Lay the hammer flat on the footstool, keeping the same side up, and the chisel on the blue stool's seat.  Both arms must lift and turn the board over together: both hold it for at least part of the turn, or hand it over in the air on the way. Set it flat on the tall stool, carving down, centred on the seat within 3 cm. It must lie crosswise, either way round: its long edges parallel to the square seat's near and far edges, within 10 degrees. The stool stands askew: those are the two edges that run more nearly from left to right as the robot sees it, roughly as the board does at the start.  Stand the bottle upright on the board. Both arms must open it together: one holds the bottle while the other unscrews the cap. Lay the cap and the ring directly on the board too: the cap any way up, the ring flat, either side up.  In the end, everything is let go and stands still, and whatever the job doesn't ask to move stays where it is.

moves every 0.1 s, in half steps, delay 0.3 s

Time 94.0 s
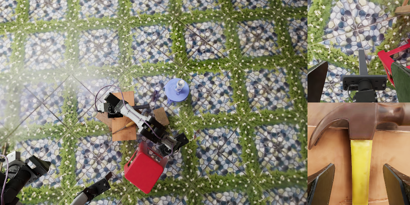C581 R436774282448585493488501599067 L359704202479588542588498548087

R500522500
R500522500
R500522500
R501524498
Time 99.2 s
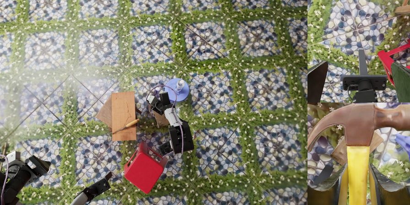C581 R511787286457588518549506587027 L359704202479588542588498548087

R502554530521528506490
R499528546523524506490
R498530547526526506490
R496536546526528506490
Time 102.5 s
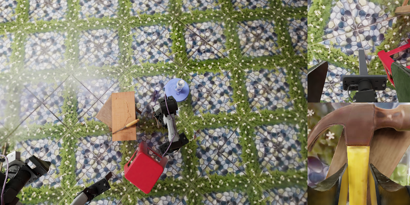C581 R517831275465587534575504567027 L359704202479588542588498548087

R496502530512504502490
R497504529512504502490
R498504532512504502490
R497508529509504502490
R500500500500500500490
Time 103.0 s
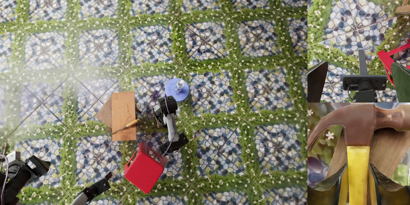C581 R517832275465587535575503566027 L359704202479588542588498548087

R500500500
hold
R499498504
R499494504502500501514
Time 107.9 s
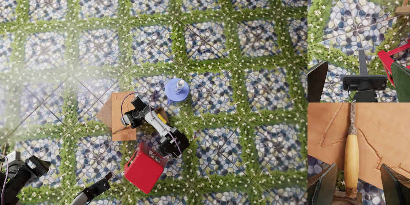C581 R463764262430562464453498588060 L359704202479588542588498548087

R507500485491498498500
R507500485491498498500
R506500487493498499500
R506502489494498498500
R506502489494500498500
R506502492495500496500
R506502492495500496500
R506502492495500496500
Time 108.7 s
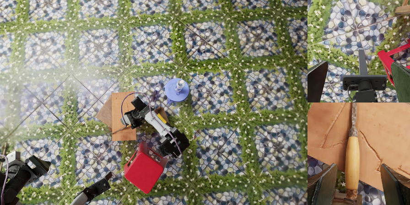C581 R463764261430560462452499588060 L359704202479588542588498548087

R506502492495500496500
R506502492
R505502494
R503502497
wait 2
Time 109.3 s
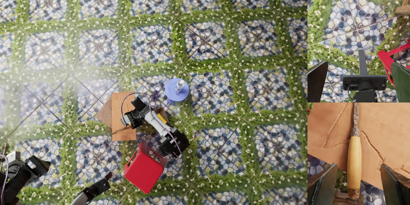C581 R463764261430561462452500588060 L359704202479588542588498548087

hold
hold
R500504500
R502508501
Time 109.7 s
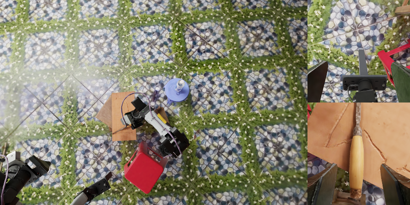C581 R464764260431561461452502588060 L359704202479588542588498548087

R503514500
R504518501
R504518501
R502518504
R499518507505502504500
R498518509505502504500
R498518509505502504500
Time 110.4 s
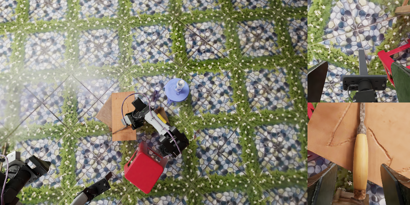C581 R465767259432561459451504587060 L359704202479588542588498548087

R497518510505502504500
R500516510505502504500
R498518509505502504500
R497518510505502504500
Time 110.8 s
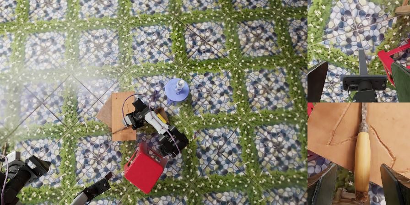C581 R465769258432561459451504587060 L359704202479588542588498548087

R497518510505502504500
R497516510505502504500
R497516510505502504500
R497514510505502504500
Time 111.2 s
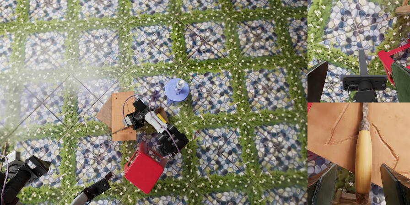C581 R465772258432561459451505587060 L359704202479588542588498548087

R497512510505502504500
R497508510505502504500
R497504510505502504500
R498504509505502504500
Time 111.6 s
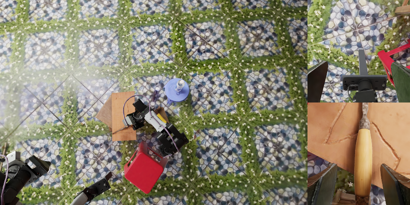C581 R465774258432561459451505587060 L359704202479588542588498548087

R498504509
R499504507
R498502509
R498502509
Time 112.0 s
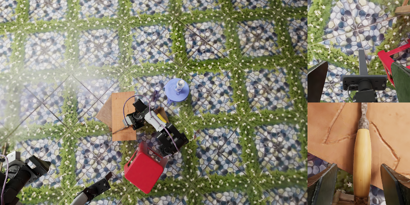C581 R465774258432561459451504587060 L359704202479588542588498548087

R498502509
R498502509
R498502509
R499502507
R501502506
R501500506
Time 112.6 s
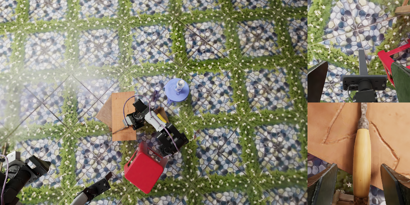C581 R465774259432561460451503587060 L359704202479588542588498548087

R501500506
R502500504
hold
hold
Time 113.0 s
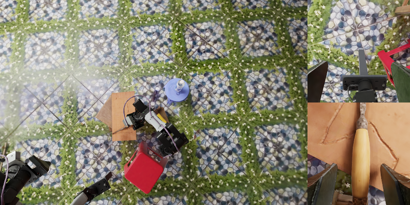C581 R465774259431561460451502587060 L359704202479588542588498548087

hold
hold
hold
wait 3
R499498502500500500460
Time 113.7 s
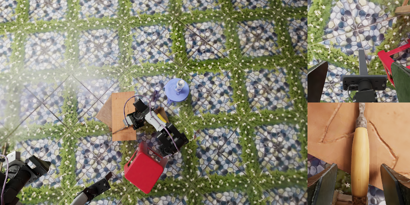C581 R465775259431561461452502588060 L359704202479588542588498548087

R499498502500500500460
R499498502500500500460
R500498500500500500476
R500498500500500500477
R500498500500500500477
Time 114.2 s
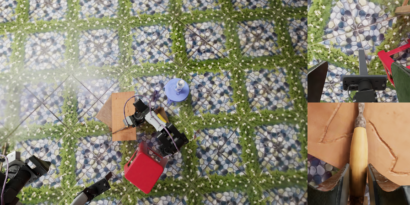C581 R465775259431561461452502588024 L359704202479588542588498548087

R508480506500504500490
R513462513500508500490
R535454526500522500490
R554446538502532501490
R570456544502540501490
R579474539497542497490
